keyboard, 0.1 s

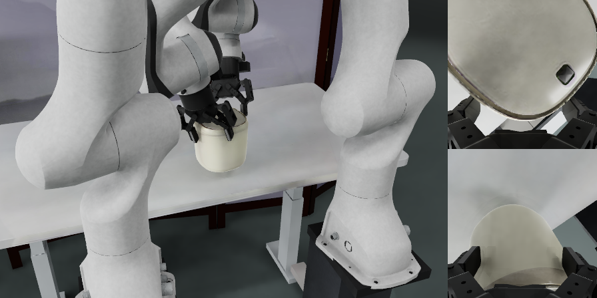R 11 570 1141, 5 85 -52, 92 -24 -31, 85. L -26 566 1018, 29 95 11, 92 -24 -32, 85. Camera 705, 0 51 86, 100 0 0

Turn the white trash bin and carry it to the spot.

R> f1 x1 L> x1
